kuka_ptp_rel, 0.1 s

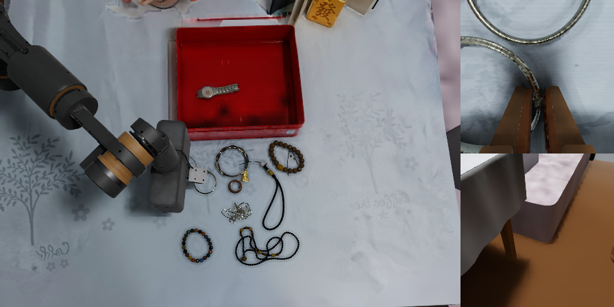R joints 111 -85 67 140 -27 -57 -158, 352 -427 95, 93 0 -38, 0 -100 2, 72. L joints -29 99 -8 -62 -75 91 -39, 499 73 13, 4 -3 -100, -50 -86 1, 5. Camera 501 -93 762, 15 22 -96, 90 -44 3

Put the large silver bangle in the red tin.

L: PTP_REL {A1 -1.29, A2 0.08, A3 -0.84, A4 -0.09, A5 -0.69, A6 1.15, A7 -0.08}
L: GRIP(0.0)
